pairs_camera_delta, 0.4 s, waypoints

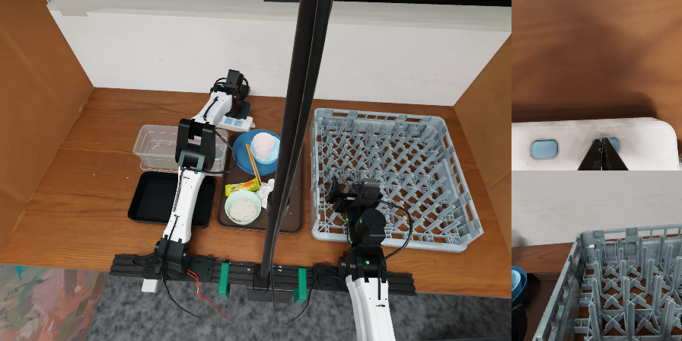R 279 34 835, 4 -81 59, 99 10 7, 93. L -64 -230 1147, 15 4 99, 95 28 -16, 0. Camera 903, 1 -53 -85

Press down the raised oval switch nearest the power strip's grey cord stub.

R: position x=+0 y=+0 z=+0 | L: position x=+1 y=+17 z=+16 rotation rx=-2.0 ry=-0.7 rz=+0.4
